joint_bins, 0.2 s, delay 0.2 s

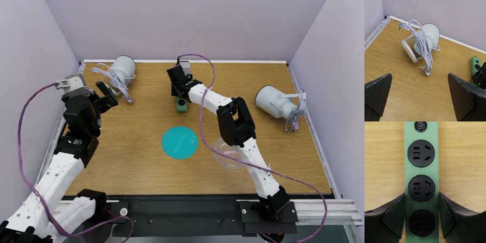R joints 35 147 123 -20 25 23, 558 8 26, 78 2 -63, 1 -100 -1, 45. L joints -12 51 39 6 -23 -17, 341 298 264, 97 21 -10, 23 -94 26, 83. Camera -140 16 854, 53 -1 -85, -1 -100 1

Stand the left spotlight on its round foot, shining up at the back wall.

129 128 130 124 129 128 224 128 128 128 128 128 128 255
